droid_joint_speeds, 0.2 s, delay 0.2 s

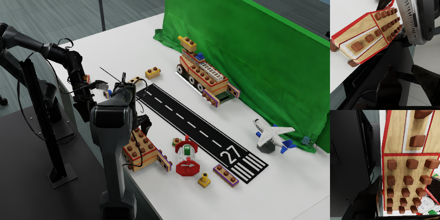R joints 55 98 -65 0 62 -37, 178 -49 76, 0 -2 -100, 100 1 0, 99. L joints -31 61 -27 -60 56 38, 81 66 138, -14 -76 -64, -51 -50 70, 52. Camera -192 -832 994, 41 62 -67, 84 -55 0

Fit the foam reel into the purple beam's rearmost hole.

[-0.48, -0.44, -0.04, 0.20, 0.10, -0.11, 0.00, 0.00, 0.00, 0.00, 0.00, 0.00, 0.00, 0.47]
